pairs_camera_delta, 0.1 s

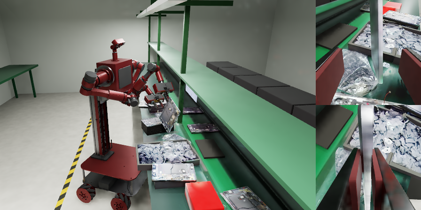R 79 -37 1770, 31 90 -30, -84 12 -53, 8. L 17 12 1915, 45 60 -66, -87 13 -47, 50. Camera 911, 0 -94 -34

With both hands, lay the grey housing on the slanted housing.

R: position x=-1 y=+0 z=+1 rotation rx=+0.2 ry=+0.6 rz=-0.2 grip=-8 | L: position x=+1 y=-2 z=-3 rotation rx=-0.1 ry=+0.0 rz=-0.1 grip=-5
